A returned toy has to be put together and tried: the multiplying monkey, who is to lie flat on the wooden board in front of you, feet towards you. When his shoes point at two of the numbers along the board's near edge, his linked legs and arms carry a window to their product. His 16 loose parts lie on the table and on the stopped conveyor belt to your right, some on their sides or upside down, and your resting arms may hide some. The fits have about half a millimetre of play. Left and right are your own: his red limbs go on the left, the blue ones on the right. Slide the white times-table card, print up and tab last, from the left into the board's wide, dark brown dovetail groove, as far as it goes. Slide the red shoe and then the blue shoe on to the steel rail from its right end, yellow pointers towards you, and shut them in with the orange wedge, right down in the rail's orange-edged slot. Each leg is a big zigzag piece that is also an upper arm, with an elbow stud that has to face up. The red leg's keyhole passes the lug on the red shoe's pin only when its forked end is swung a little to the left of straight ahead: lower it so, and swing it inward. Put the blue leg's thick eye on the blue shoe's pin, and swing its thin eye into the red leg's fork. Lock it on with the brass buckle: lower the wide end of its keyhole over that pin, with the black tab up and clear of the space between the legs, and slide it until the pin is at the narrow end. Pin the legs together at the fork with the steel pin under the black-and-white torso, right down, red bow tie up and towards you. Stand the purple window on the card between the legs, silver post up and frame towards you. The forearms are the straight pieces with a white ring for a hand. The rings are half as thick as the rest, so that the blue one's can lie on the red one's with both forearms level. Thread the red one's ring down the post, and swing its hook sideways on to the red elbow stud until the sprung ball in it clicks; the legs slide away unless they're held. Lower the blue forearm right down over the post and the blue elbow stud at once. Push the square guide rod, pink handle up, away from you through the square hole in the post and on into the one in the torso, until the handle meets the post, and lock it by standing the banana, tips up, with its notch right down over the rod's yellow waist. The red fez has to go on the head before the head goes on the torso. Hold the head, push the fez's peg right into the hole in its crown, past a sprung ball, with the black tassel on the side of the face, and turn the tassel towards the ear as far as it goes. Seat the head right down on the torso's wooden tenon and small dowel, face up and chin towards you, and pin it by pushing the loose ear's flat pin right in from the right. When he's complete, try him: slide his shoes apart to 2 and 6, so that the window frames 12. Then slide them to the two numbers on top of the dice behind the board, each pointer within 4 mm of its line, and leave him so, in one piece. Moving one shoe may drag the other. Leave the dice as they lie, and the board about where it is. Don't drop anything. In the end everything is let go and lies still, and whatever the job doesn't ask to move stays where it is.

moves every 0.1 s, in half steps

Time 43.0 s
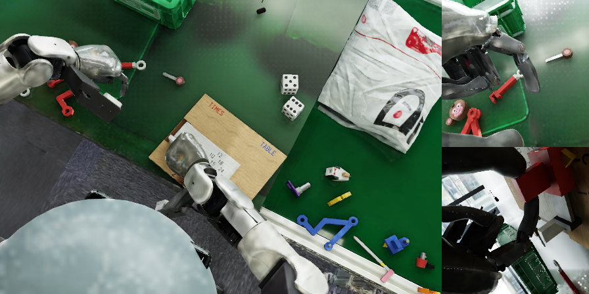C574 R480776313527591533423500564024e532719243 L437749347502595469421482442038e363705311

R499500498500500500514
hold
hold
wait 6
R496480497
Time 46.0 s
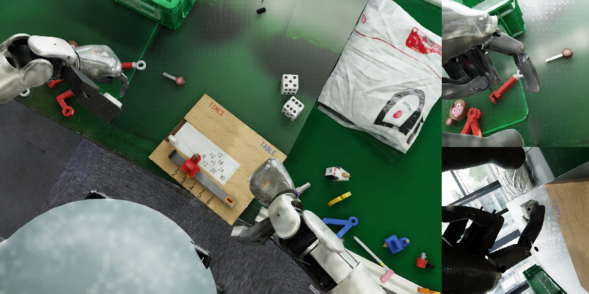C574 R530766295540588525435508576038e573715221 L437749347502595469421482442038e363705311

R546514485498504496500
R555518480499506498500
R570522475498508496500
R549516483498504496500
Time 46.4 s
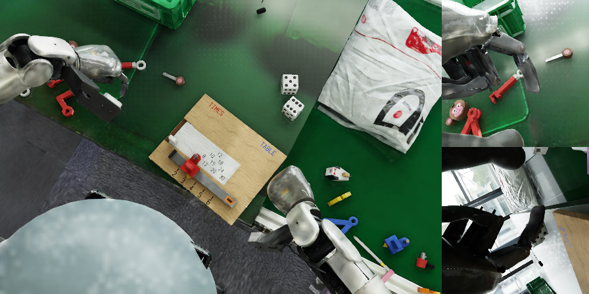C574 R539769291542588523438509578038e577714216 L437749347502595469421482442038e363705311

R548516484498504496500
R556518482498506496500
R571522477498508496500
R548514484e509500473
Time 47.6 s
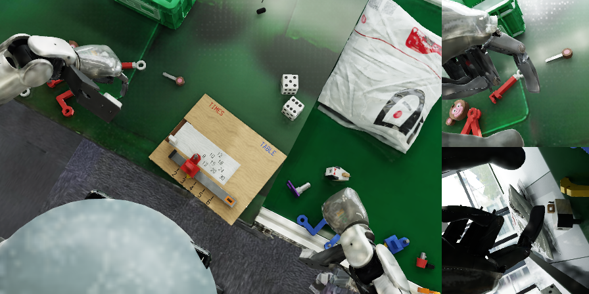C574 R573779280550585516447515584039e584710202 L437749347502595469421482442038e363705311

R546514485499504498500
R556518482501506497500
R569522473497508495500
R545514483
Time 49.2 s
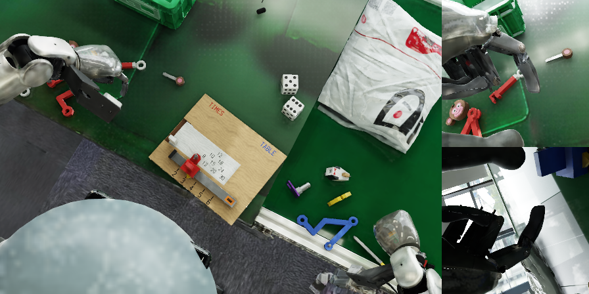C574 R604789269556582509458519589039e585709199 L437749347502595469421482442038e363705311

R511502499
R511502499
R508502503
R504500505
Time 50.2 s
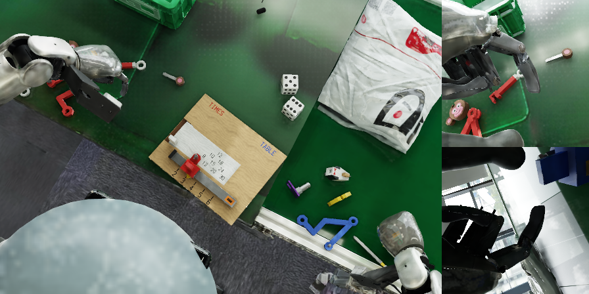C574 R606790269556582509458519589039e585709200 L437749347502595469421482442038e363705311

hold
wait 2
R504510498498502501494
R508518498498502501494
R506520499
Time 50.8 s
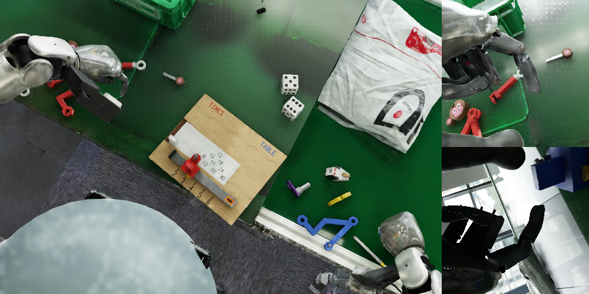C574 R608792269556582509458519589038e584710202 L437749347502595469421482442038e363705311

R504516500
R502510499498502501500
R502510499
R503512501
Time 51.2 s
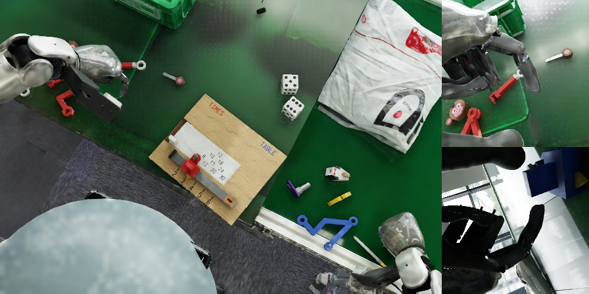C574 R609794269556583508459519589038e583712204 L437749347502595469421482442038e363705311

R501510502
R500508500
R502510499
R502508499500500500465
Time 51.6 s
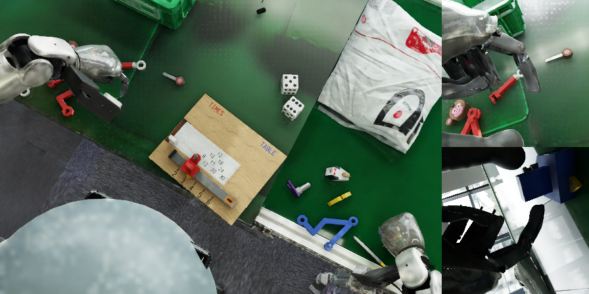C574 R609796269556583508459519589030e581713206 L437749347502595469421482442038e363705311

R498504501500500500465
R499502498500500500483
R499502498500500500483
R499500498500500500483
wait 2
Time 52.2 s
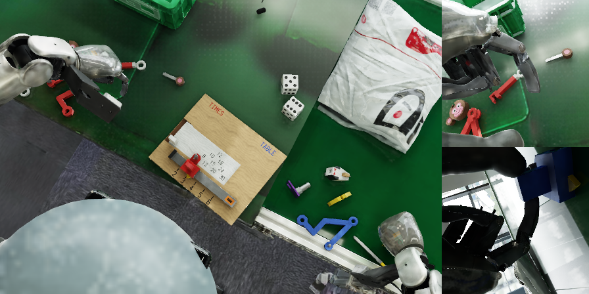C574 R609796269556583508459519589022e581713206 L437749347502595469421482442038e363705311

R503502496
hold
hold
hold
R500476500
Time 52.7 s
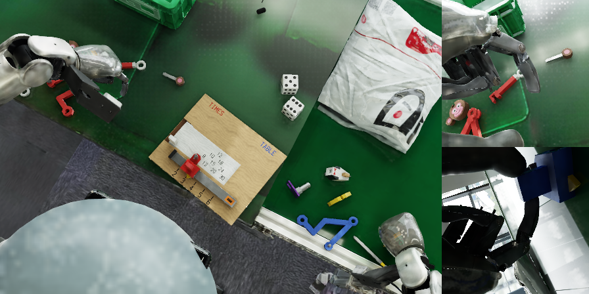C574 R609796269556583508459519589022e582712205 L437749347502595469421482442038e363705311

R498452501
R479448503500496500490
R456456510502494499490
R454468511503494501490
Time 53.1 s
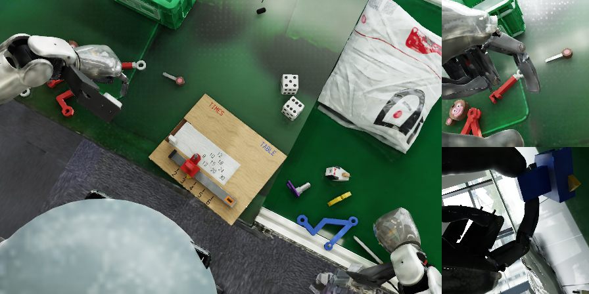C574 R602787270555583509457519588022e586708199 L437749347502595469421482442038e363705311

R448480507501492502490
R440484509500492500490
R430486512502490499490
R457492507503494501490
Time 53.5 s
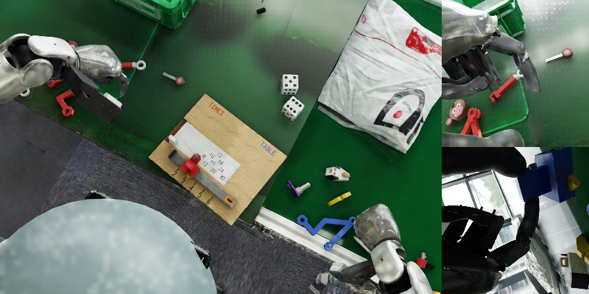C574 R590784272555583512452519586022e587707197 L437749347502595469421482442038e363705311

R457492507501494502490
R443486512500492500490
R427484515501490502490
R454490511501494502490
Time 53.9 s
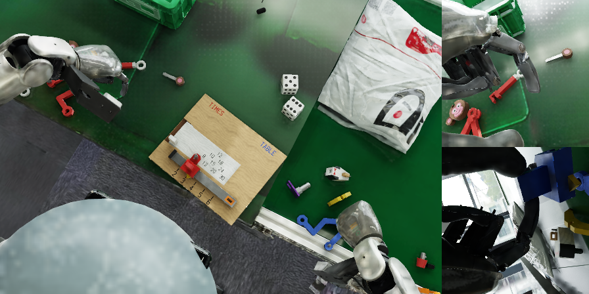C574 R581782274554583514449519584022e586708197 L437749347502595469421482442038e363705311

R454490511503492501490
R440488514503492501490
R424486517501490502490
R452490512501494502490
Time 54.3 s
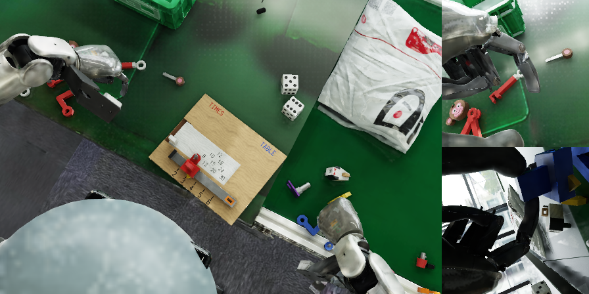C574 R569780276553583517444519581022e585710199 L437749347502595469421482442038e363705311

R452488512503494501490
R441484515503492501490
R422484518502488504490
R453488514501494502490
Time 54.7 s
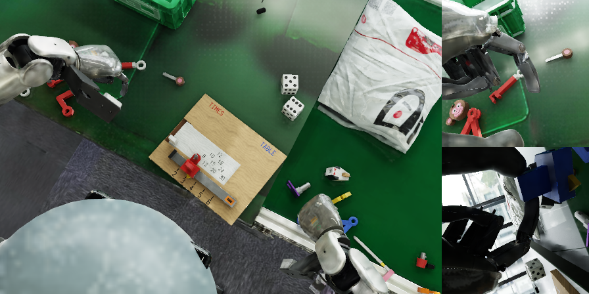C574 R558778277551583520440518578022e583712202 L437749347502595469421482442038e363705311

R453486514503494501490
R441484515503492501490
R423482520504488503490
R454486515503492501490
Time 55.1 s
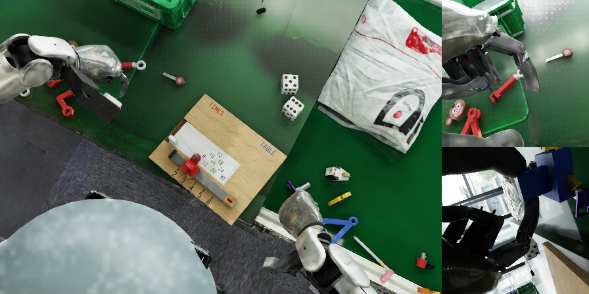C574 R547776279550583523436517575022e580714206 L437749347502595469421482442038e363705311

R453486514503494501490
R441484515502492499490
R422482518502488504490
R452486515502494504490
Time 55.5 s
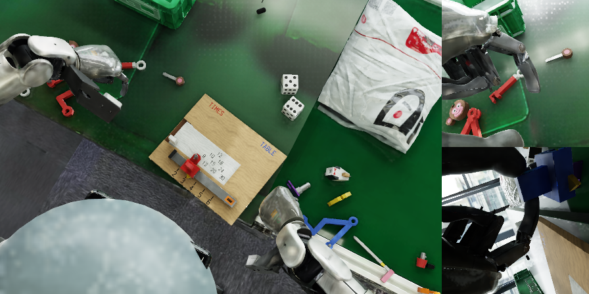C574 R536773281548584526432517572022e577716211 L437749347502595469421482442038e363705311

R452486515503494501490
R439484516502492499490
R425480519504488503490
R452484515504492503490e487498533
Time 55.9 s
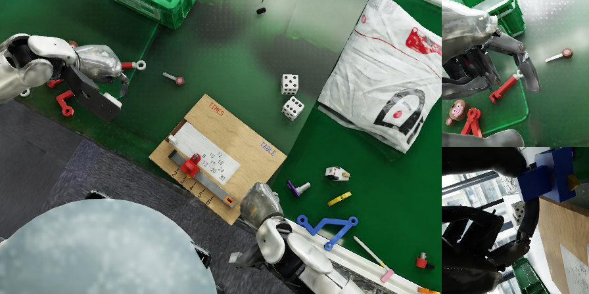C574 R525771283547584528429517568022e572718216 L437749347502595469421482442038e363705311

R459492511501494502490e486496531
R459494516
R454494515503494501490
R461494512503494501490
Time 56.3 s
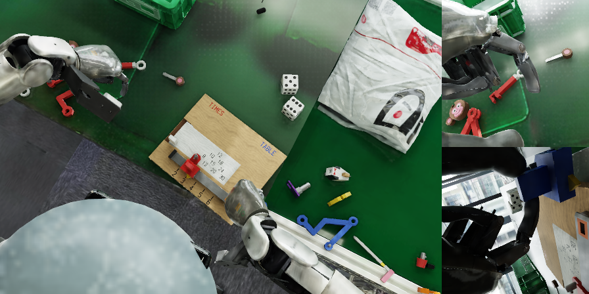C574 R517771285546584530427516566022e569719221 L437749347502595469421482442038e363705311

R473496509
R482504509
R490510507
R493512503
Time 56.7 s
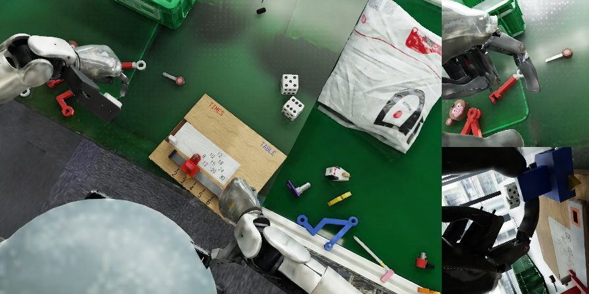C574 R514772286546583531426516566022e566720223 L437749347502595469421482442038e363705311

R492510502
R492510502
R493510503e497498508
R493510503e497496508
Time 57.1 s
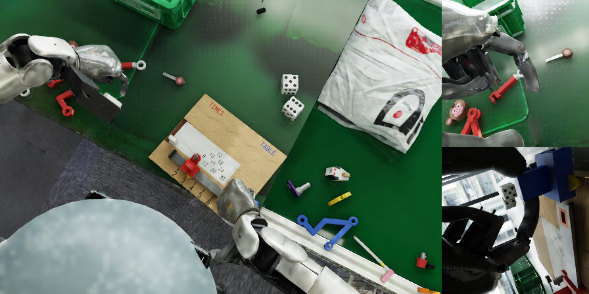C574 R513775286546584531426516566022e565720223 L437749347502595469421482442038e363705311

R496502506
R498498505
R498496505
R497496504
R499498503
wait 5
R495502503
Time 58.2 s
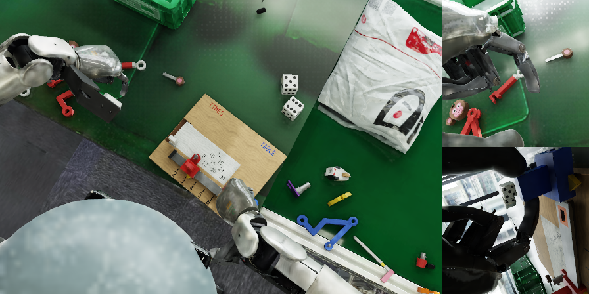C574 R513775287545583531426516565022e565720224 L437749347502595469421482442039e363705311

R491506504
R495504503
hold
hold
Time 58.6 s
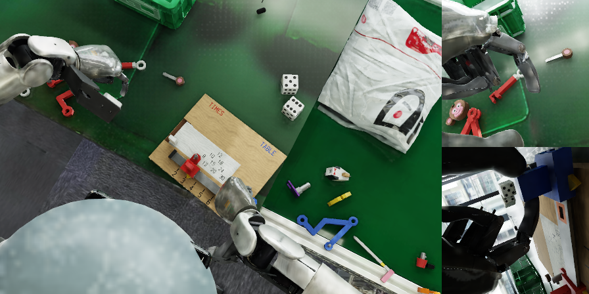C574 R512775288545583531426516565022e564720225 L437749347502595469421482442039e363705311

hold
R498504496
R497506495
R498504496
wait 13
R497502499
R496502500
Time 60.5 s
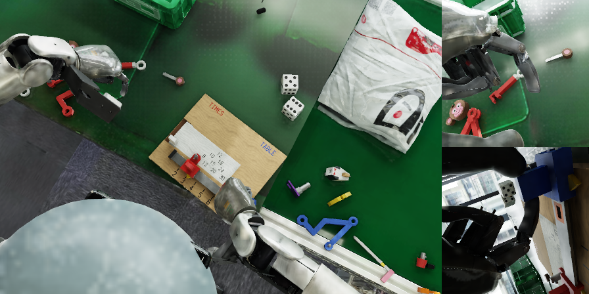C574 R512776287545583532426515566022e564720225 L437749347502595469421482442039e363705311

R494502501
R495502503
R495502503
R495502503
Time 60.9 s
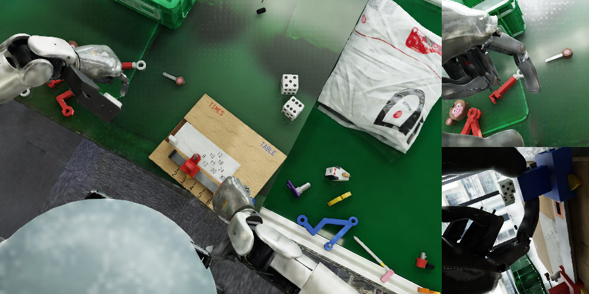C574 R511776288545583532426515566022e563721225 L437749347502595469421482442039e363705311

R494502501
R494502501
R492502502
R494502501
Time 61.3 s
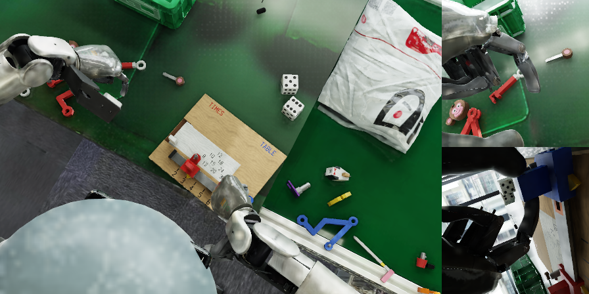C574 R510776289546583532426515566022e562721226 L437749347502595469421482442039e363705311

hold
hold
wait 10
R494502501
R489502505
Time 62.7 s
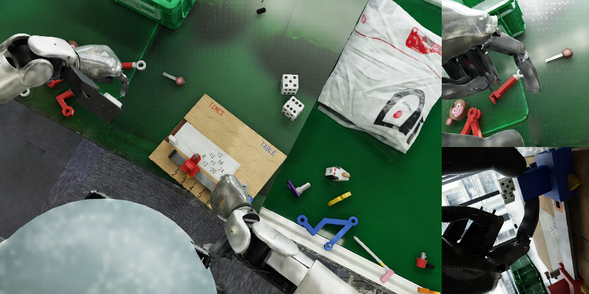C574 R509776290546583532426515566021e561721226 L437749347502595469421482442039e363705311

R488500508
R488500508501498502490
R488500508
R488500508
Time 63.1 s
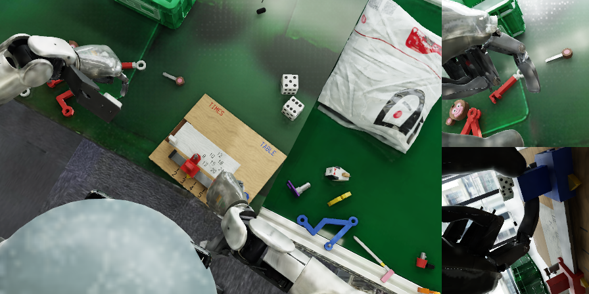C574 R507776291545583533426514565021e560721228 L437749347502595469421482442039e363705311

R485500510
R484500512
R482500513
R482500513
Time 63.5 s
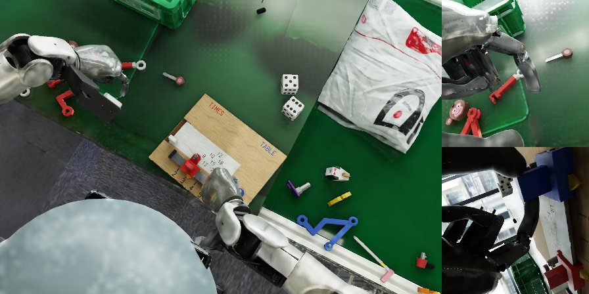C574 R504776294545583533426514565021e556721230 L437749347502595469421482442039e363705311

R478500515
R477500516
R477500516
R480500514
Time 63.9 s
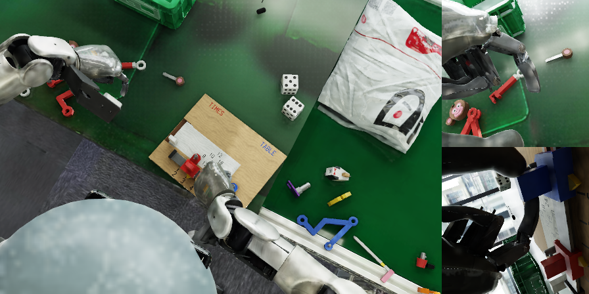C574 R500776297545583533426514566021e552721233 L437749347502595469421482442039e363705311

R484500512
R490500507
R491500504
R490500507
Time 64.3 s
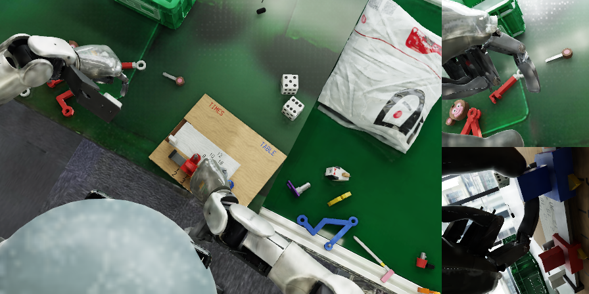C574 R498776299545583533426514565021e550721235 L437749347502595469421482442039e363705311

R488500508
R490500507
R490500507
R493500503
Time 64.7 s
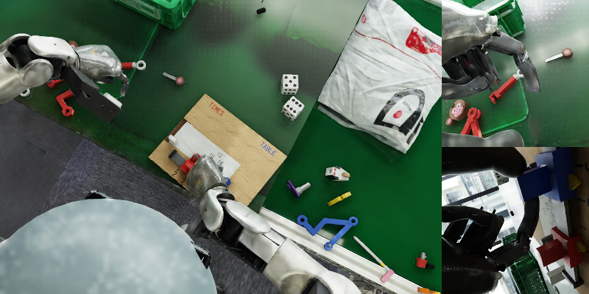C574 R496776300545583533426514565021e548721236 L437749347502595469421482442039e363705311

hold
hold
hold
R497500499499500503518
R497500499499500503518
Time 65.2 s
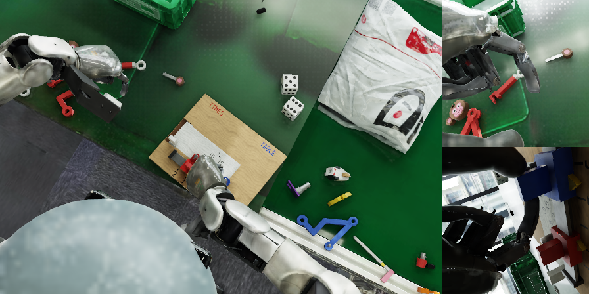C574 R496776300544583533426514565025e548721236 L437749347502595469421482442039e363705311

R499500498498500501514
hold
hold
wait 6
R495480498
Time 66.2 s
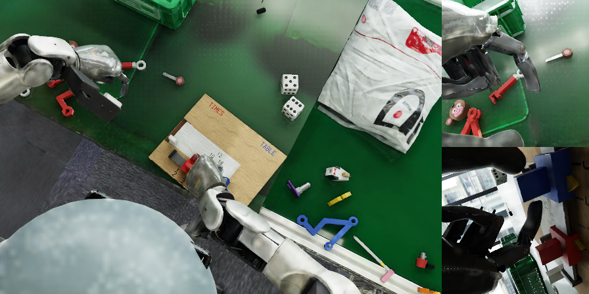C574 R495775300544584532426515565030e548721236 L437749347502595469421482442039e363705311

R488462494
R516448483503506501500
R549442472503512501500
R568454471502514499500
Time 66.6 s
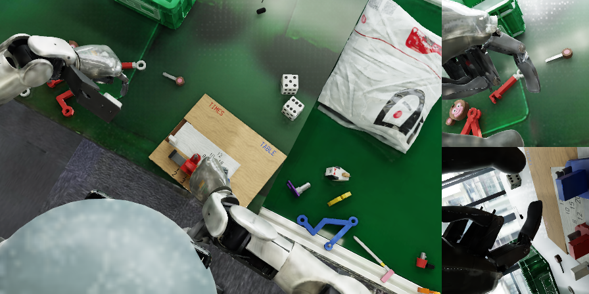C574 R500764296545584530429513569030e554720234 L437749347502595469421482442039e363705311

R567466474502514499500
R565472473502514499500
R544484481502510499500e538488482
R545490478500510500500e539488479
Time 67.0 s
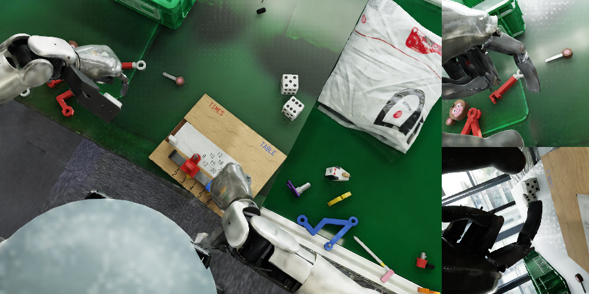C574 R510759291548584528435512575030e563718228 L437749347502595469421482442039e363705311

R559480476502512499500
R569480473502516499500
R545492478500510500500
R547502477500510500500
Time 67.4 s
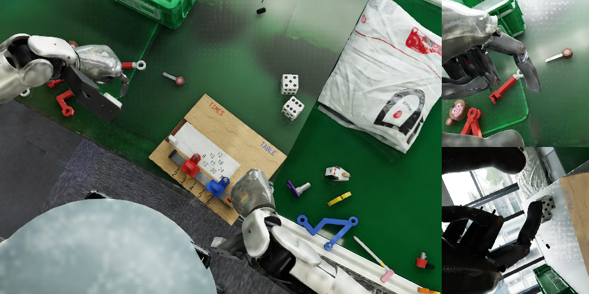C574 R521755287550583525442511580030e570717222 L437749347502595469421482442039e363705311

R559502471501514502500
R570504466500516500500
R548506475500510500500
R546514476500510500500
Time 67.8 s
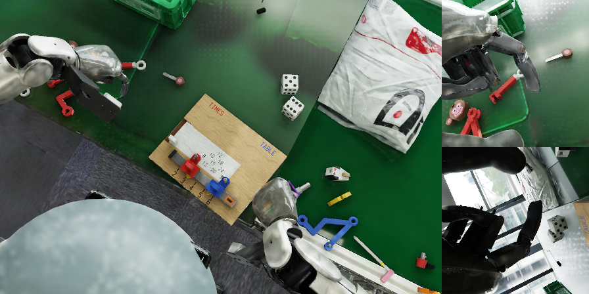C574 R532755283551583522449509585030e576716213 L437749347502595469421482442039e363705311

R558518472500514500500
R568524467500516500500
R546518476500510500500
R545522474498510501500
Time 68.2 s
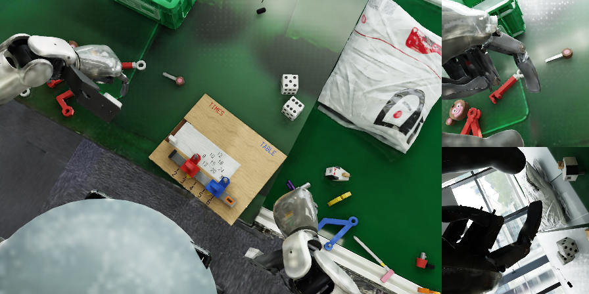C574 R542758278552583518456508589030e580715204 L437749347502595469421482442039e363705311

R553526472501512502500
R566534466499516498500
R545526474497512499500
R543526475498510501500
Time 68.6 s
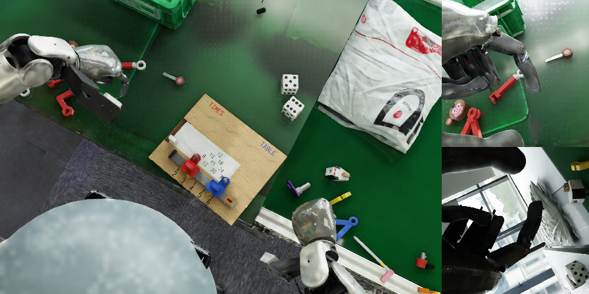C574 R552763274553583515463507593030e582713196 L437749347502595469421482442039e363705311

R553530472500512500500
R568536465499516498500
R543524475500510500500
R545524474500510500500
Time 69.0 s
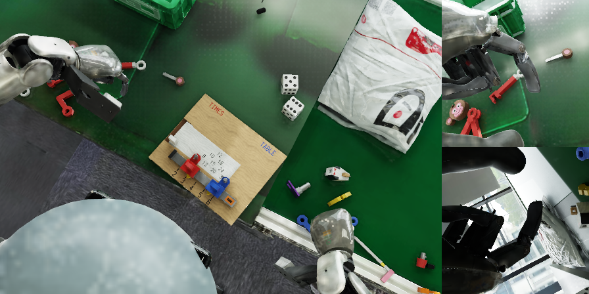C574 R562768269554583512471505596030e584711189 L437749347502595469421482442039e363705311

R553528472500512500500
R565534464497514499500
R543524475498510501500
R545524474500510500500
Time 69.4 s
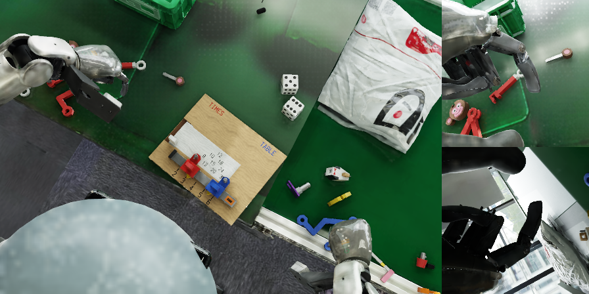C574 R572772265554584508479505598030e585709184 L437749347502595469421482442039e363705311

R553528472502512499500
R565534464499516498500
R543524475498510501500
R541522476498510501500
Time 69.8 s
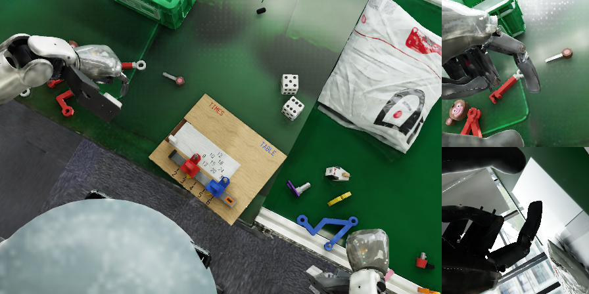C574 R582777260554584504487504599030e586707181 L437749347502595469421482442039e363705311

R553526472500512500500
R564532467499514498500
R543522475499510498500
R541522476500510500500
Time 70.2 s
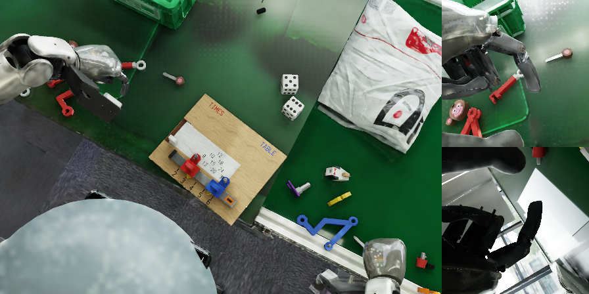C574 R592782256555584500495503600030e586707179 L437749347502595469421482442039e363705311

R553528472501512502500
R563532465500514500500
R541522476500510500500
R540522476500510500500
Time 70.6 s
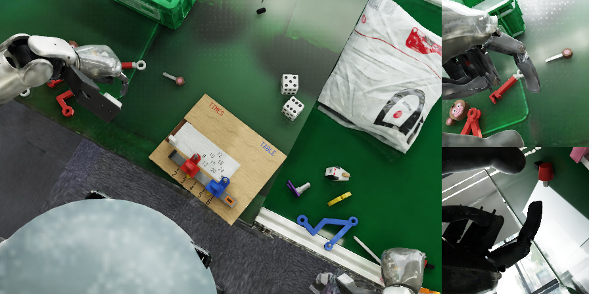C574 R602786252554584497502502600030e585707179 L437749347502595469421482442039e363705311

R550528474500512500500
R554532469498514501500
R535522481501508502500
R530518483500506500500
